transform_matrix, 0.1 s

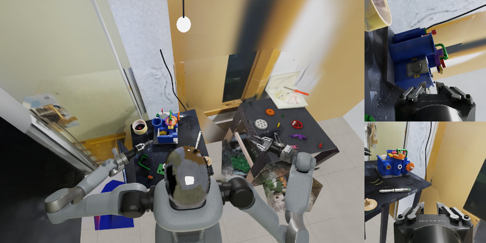R 335 -426 207, 72 59 -37, 68 -68 25, 27. L 418 196 114, 54 -84 -3, -19 -16 97, 23. Camera -173 16 1247, 54 -3 -84, -8 -100 -2
right matrix: 0.102 0.685 0.721 0.335 0.434 -0.683 0.587 -0.426 0.895 0.253 -0.367 0.207; gripper: 0.027
left matrix: 0.823 -0.186 0.537 0.418 0.514 -0.159 -0.843 0.196 0.242 0.970 -0.035 0.114; gripper: 0.023

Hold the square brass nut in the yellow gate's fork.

right matrix: 0.050 0.765 0.643 0.348 0.513 -0.572 0.641 -0.411 0.857 0.298 -0.420 0.201; gripper: 0.026
left matrix: 0.841 -0.289 0.458 0.410 0.407 -0.221 -0.886 0.202 0.357 0.932 -0.068 0.117; gripper: 0.022
